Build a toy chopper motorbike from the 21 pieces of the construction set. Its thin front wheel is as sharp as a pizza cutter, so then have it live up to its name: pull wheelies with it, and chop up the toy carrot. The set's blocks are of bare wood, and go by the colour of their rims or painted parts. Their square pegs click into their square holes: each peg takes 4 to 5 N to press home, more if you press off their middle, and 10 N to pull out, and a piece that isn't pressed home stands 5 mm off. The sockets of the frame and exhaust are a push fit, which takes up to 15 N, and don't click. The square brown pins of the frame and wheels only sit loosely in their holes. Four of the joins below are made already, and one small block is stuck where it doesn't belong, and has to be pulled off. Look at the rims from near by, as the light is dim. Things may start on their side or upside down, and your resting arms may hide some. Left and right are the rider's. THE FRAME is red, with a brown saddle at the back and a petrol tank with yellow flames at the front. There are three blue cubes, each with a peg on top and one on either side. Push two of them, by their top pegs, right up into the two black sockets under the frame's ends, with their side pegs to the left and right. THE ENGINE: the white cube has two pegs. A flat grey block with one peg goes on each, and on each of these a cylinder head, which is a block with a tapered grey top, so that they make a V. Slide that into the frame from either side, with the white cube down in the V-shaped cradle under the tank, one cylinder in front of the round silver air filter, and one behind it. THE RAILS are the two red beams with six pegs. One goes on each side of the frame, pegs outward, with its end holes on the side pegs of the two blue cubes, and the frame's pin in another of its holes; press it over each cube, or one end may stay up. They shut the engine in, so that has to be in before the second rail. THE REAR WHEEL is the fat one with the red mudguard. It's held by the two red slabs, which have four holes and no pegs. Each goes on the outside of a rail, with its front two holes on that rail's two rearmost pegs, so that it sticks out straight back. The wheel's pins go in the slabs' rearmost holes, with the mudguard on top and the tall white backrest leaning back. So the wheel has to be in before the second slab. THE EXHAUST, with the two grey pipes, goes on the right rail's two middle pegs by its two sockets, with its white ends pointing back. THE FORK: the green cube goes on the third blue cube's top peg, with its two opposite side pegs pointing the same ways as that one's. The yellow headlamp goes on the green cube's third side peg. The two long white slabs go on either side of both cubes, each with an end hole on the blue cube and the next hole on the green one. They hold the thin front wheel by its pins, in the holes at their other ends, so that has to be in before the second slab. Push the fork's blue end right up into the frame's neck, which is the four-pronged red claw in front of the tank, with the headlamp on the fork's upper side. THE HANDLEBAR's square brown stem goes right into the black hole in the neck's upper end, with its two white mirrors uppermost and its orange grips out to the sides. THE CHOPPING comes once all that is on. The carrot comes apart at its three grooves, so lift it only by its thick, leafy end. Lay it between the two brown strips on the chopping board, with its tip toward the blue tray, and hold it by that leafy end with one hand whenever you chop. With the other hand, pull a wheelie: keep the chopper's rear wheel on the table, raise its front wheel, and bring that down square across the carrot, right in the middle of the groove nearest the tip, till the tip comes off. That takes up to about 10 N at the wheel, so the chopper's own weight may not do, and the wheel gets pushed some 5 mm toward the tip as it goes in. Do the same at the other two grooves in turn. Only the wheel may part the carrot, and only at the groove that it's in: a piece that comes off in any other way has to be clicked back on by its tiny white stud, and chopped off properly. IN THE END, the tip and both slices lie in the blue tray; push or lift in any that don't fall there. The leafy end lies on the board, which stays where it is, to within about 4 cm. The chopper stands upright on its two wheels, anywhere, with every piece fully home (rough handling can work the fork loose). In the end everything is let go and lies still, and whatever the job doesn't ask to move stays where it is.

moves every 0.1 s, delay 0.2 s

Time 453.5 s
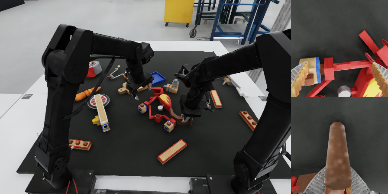C541 R540632361484599506499506400014 L498623396517597518571476566075

L487510474489501507500
L486510474489501507500
L486510474489501507500
L486510474489501507500
L486510474489501507500
L486510474489501507500
L487510475489501507500
L488508479491500506500
L492505484493500505500
L493505486494500504500
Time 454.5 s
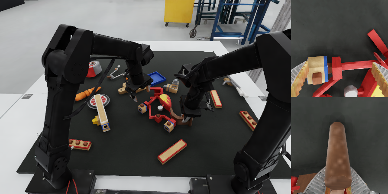C541 R540632361484599506499505400014 L496624393514598514572481567075

L494504487494500504500
L494504488495500503500
L495504488495500503500
L495503489495500503500
